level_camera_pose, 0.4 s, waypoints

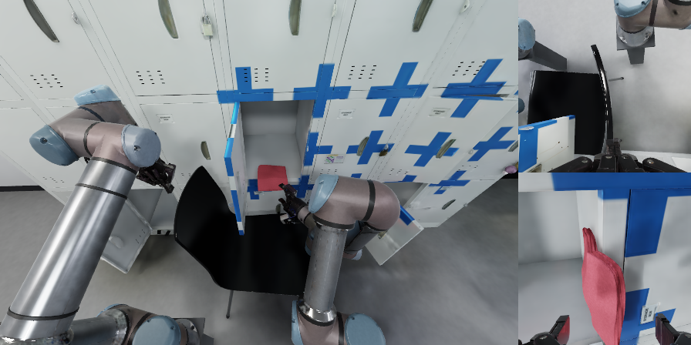R 85 825 629, -54 20 82, 0 97 -24, 87. L -298 510 410, 25 96 -9, -97 25 3, 0. Camera 982, -2 73 68, 100 2 0
R521706407446520582500597476087 L425628352525596491403525503000

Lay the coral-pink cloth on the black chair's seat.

R513706419446520581500597476088 L425628352525596490403525503000
